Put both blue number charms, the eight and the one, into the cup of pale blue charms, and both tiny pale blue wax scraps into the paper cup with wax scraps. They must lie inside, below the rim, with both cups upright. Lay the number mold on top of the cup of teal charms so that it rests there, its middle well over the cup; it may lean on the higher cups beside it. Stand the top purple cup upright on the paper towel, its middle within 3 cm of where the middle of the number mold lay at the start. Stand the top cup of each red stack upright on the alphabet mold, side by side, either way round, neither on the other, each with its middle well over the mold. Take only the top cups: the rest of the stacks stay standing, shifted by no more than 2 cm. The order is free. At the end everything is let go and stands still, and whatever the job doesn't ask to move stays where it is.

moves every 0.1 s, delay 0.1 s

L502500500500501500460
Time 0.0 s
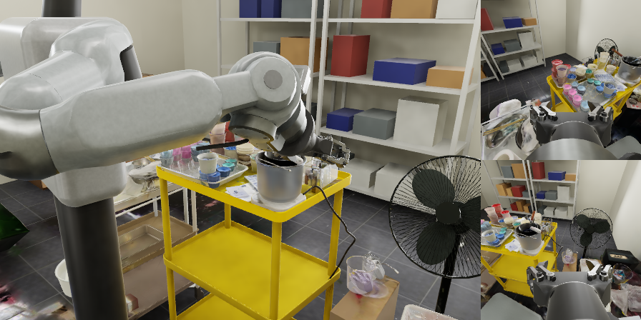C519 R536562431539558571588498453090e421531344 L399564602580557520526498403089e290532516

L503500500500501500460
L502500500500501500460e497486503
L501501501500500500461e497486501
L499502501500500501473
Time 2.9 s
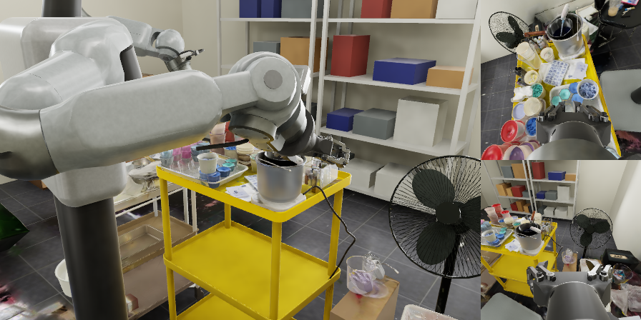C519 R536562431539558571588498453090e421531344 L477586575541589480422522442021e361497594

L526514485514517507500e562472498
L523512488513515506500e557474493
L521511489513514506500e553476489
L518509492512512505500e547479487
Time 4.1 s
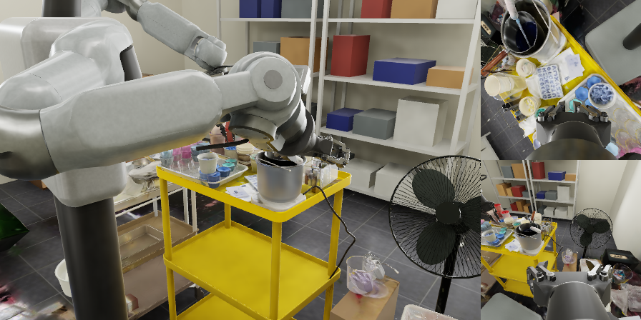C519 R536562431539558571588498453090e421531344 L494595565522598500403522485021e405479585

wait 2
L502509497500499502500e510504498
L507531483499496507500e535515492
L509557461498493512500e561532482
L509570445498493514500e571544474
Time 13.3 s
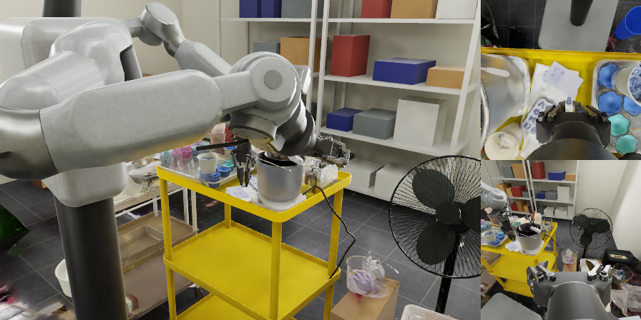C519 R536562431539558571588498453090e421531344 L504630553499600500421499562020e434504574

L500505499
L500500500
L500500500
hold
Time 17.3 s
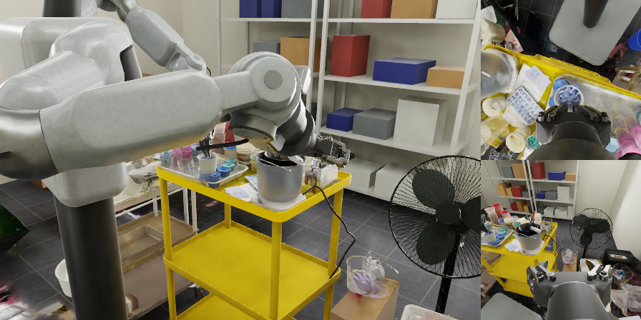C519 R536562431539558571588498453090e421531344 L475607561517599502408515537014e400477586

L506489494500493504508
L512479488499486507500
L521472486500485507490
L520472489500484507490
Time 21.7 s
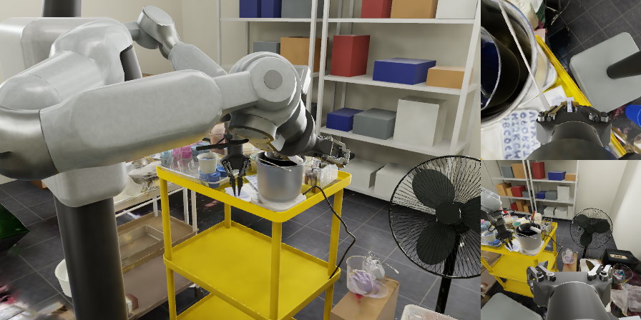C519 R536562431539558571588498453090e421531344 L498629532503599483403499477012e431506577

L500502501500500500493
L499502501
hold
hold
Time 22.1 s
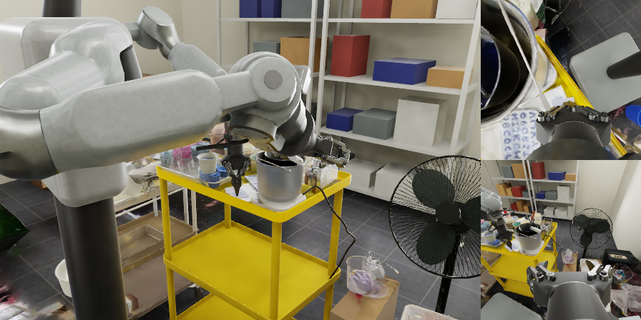C519 R536562431539558571588498453090e421531344 L499629532504598482403500476002e426506580

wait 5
L519491507495494494500e490501508
L562465529484480479500e468504524
L593436563479467468500e449505534
L576437572484471472500e455504526
L533468536493487487500e480502511
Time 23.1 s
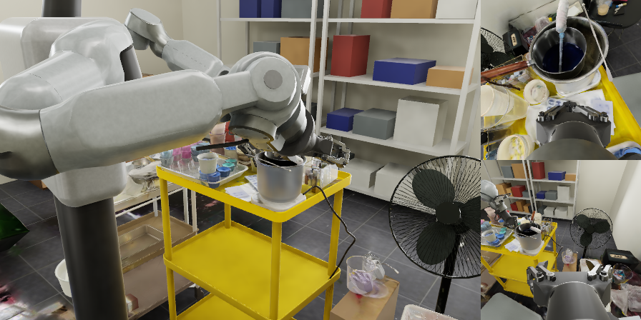C519 R536562431539558571588498453090e421531344 L526610551545584469421521443002e418507586

L507492506498497498500
L502498497
L502497499
L502497499
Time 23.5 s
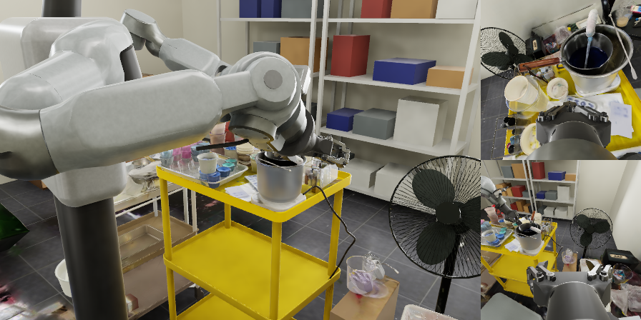C519 R536562431539558571588498453090e421531344 L527609553547583469422522441002e414508588

L501497499
L501498499
L502497499
L502497499
L502497499
L502498499
L502498499
L501498500
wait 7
L515506494495496496500e503513499
L544521485484483489500e511542494
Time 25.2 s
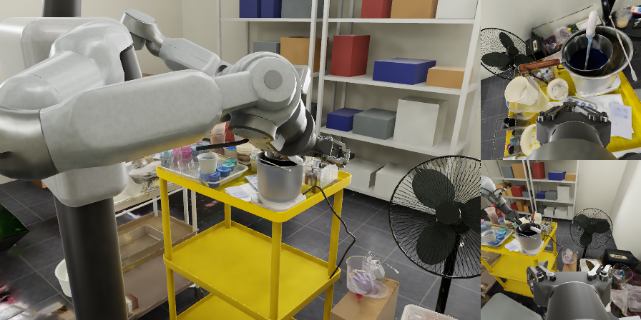C519 R536562431539558571588498453090e421531344 L531608552550580468425522438002e415513587

L557538486476472487500e514566489
L540539495481476492500e509558488
L517521503492488497500e503528493
L505503503498497499500
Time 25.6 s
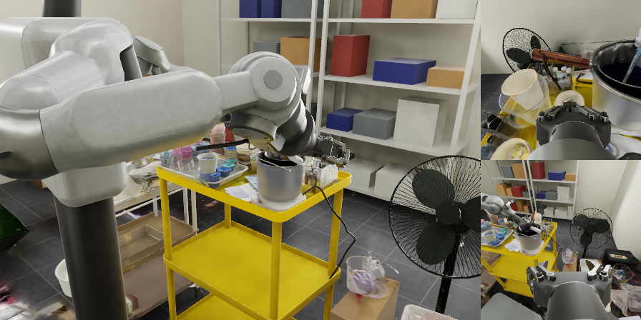C519 R536562431539558571588498453090e421531344 L547620548569565468449511415002e418528584

L502498501
hold
hold
L501499499500500500510
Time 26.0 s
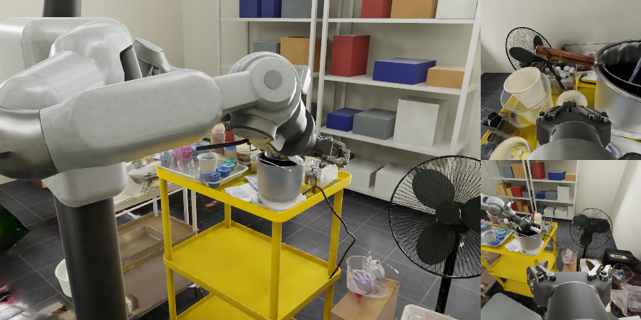C519 R536562431539558571588498453090e421531344 L547620549569565468450511414003e418529584

L500499499500500500510
L489491503504503504507
L478483506508507509500e500460506
L475476509509508509500e501453505
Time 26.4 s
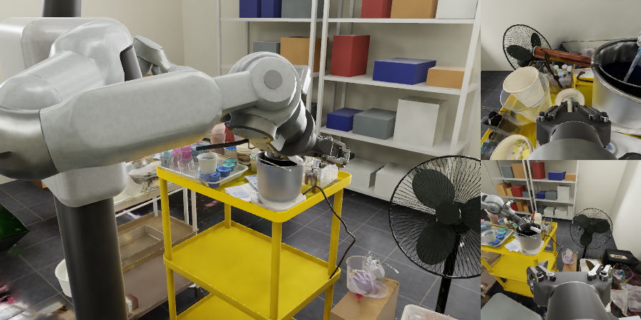C519 R536562431539558571588498453090e421531344 L543617550563570468445512417011e418523585

L473478508509508510500
L472480507509508511500
L474479508510508510500
L485487505506504505500
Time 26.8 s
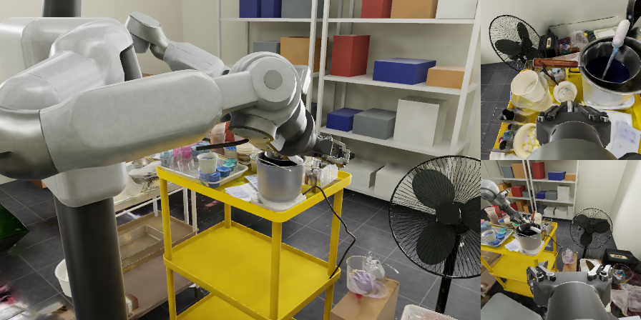C519 R536562431539558571588498453090e421531344 L531607553548583472434514426011e418508586

L496496500
L497503499
L498502501
L498502501
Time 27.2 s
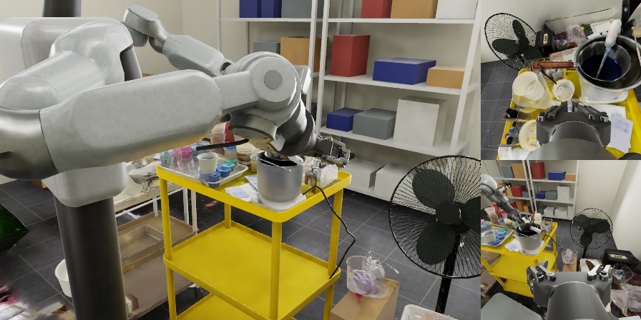C519 R536562431539558571588498453090e421531344 L531607553548584473434514427011e419504585

L498502501
L498502500
L499502500
L499501500
hold
L493507493502505503500e505499497
L476522478509516509500e516494490
L457536468516527515500e528489481
L441541471521534520500e535486474
L437537488524533522500e535486471
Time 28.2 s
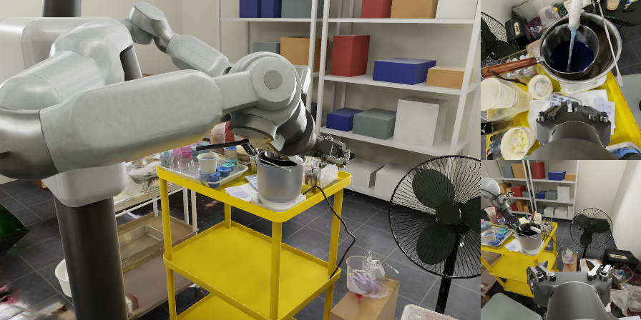C519 R536562431539558571588498453090e421531344 L514620544521596480410510457011e426501580

L446526503522528519500e529488473
L467513507515517511500e518491482
L487504505506506504500e506496493
L497500502
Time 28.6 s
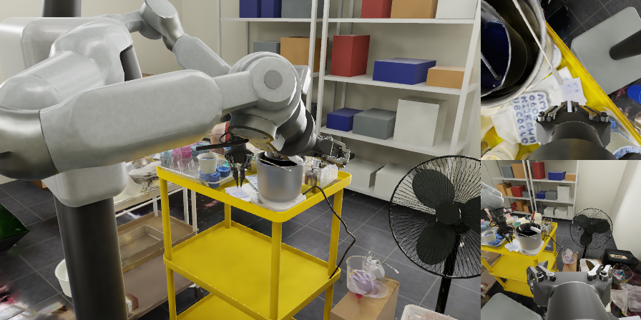C519 R536562431539558571588498453090e421531344 L499627545500600499401500484011e435498572

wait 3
L500501501
L500503500
L499504500
L499505499
L499505499e497511505
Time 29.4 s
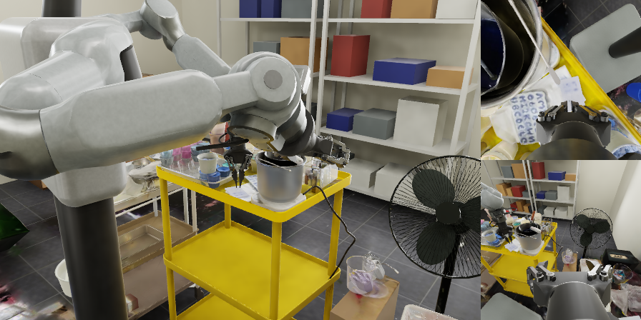C519 R536562431539558571588498453090e421531344 L499628545500600499401500484011e435499572

L499505500e496513506
L500505498
L500504498
L500500500
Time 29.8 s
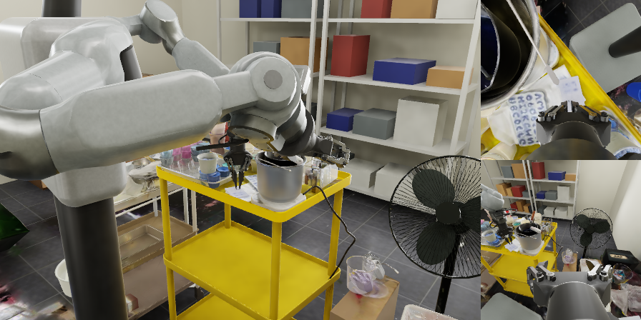C519 R536562431539558571588498453090e421531344 L499629545500600499401500484011e434501573

hold
hold
hold
hold
L500501500
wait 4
L500500499
L500499499
L500500498
L500500498
L500501498500500500494
L500503498500500500494e498509503
L500503499e498510504
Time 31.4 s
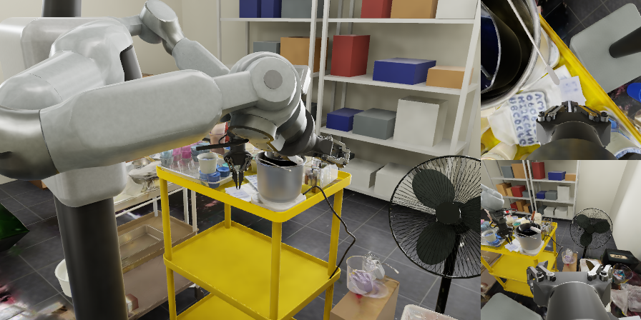C519 R536562431539558571588498453090e421531344 L499629545500600500401500485003e434502573

L499502498
L499501499
L499501499
L499501499
L499501498
L499501498
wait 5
L516494498492495494500e490502509
L556469504475483478500e465505528
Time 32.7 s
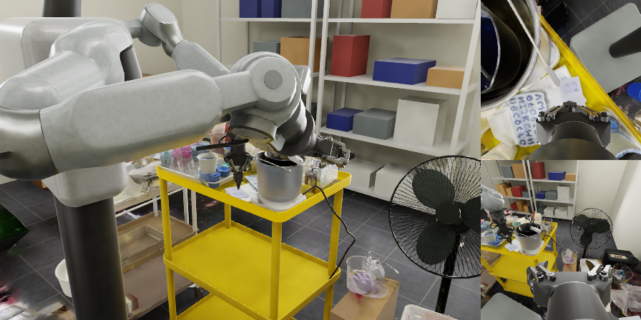C519 R536562431539558571588498453090e421531344 L501629543503600494402502482002e429504577

L588435528466472464500e444507540
L577430547475473468500e450506531
L533464526489487486500e478503513
L506492502497498497500
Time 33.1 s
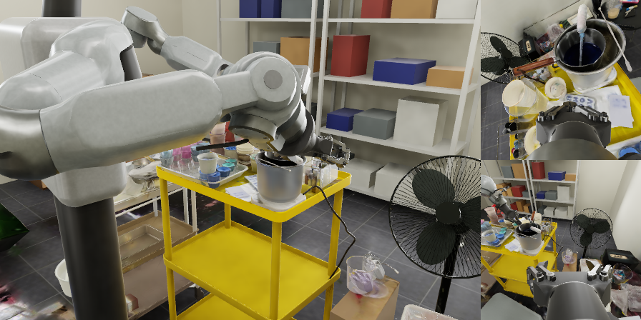C519 R536562431539558571588498453090e421531344 L528607555546583469419525448002e416506587

L500499497
hold
hold
hold
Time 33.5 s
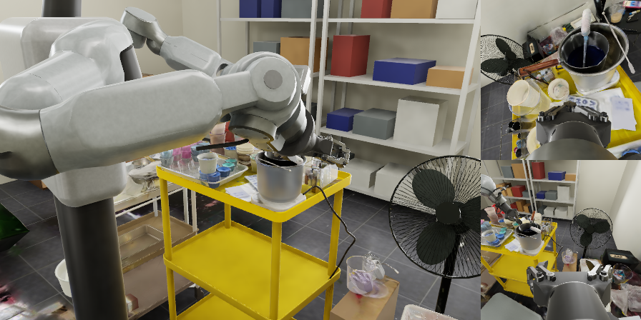C519 R536562431539558571588498453090e421531344 L528607554546583468418525448001e415506588

hold
L497503500502502503500e506497497
L487511504508507511500e517490490
L476516513516511519500e530482481
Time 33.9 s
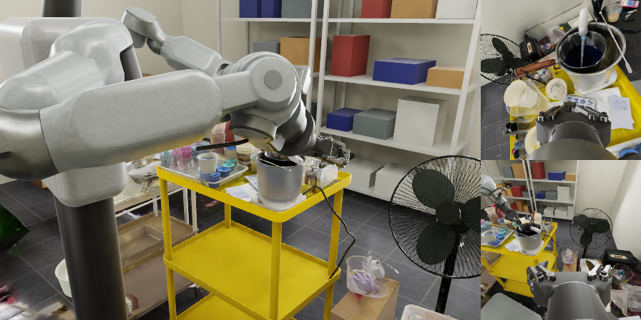C519 R536562431539558571588498453090e421531344 L525610553538588470414521454001e419504585

L471511526520512523500e535477474
L471501535522510523500e534476471
L478491538520506519500e528479474
L487488526514503512500e517486482
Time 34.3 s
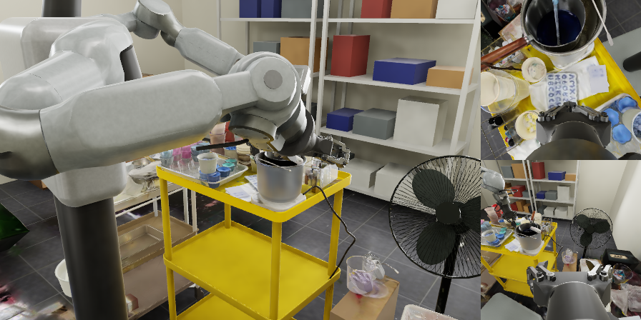C519 R536562431539558571588498453090e421531344 L512612564503600493404501472001e430497576

L497493514506500504500e507494492
L500498505
L500499503
L501499502
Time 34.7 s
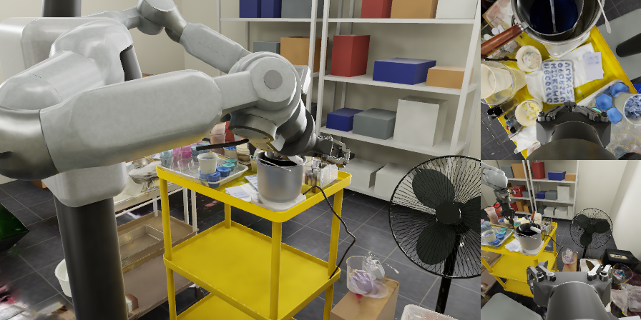C519 R536562431539558571588498453090e421531344 L511610567500600499404499472001e433495573

hold
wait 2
L505501497499497499511
L510502493497495498511
L512504491496495498508
